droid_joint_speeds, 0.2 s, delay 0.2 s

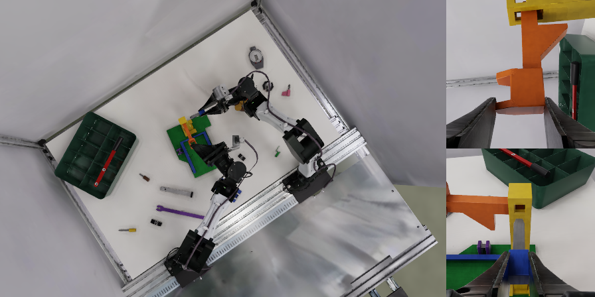R joints 8 113 70 44 -73 2, 438 -80 219, 17 99 1, 99 -17 0, 16. L joints -63 108 65 27 -68 77, 342 8 225, 99 10 -10, -10 1 -100, 38. Camera 205 -15 1425, 6 -4 -100, -56 -83 0

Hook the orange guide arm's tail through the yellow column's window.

[0.00, 0.00, 0.00, 0.00, 0.00, 0.00, 1.00, 0.05, 0.06, 0.07, 0.01, 0.05, 0.03, 1.00]
